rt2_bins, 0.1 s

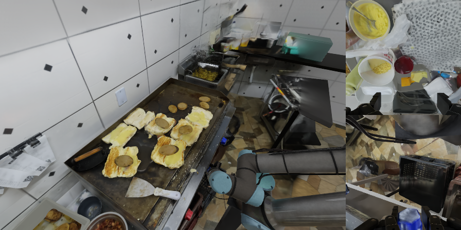R 205 -495 89, 19 -56 -81, 0 82 -57, 41. L 377 575 431, 51 0 -86, -3 100 -1, 87. Camera 147 8 904, 40 -64 -65, -85 -53 1

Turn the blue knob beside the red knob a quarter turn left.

0 128 129 128 117 126 130 135 128 128 128 128 128 128 2
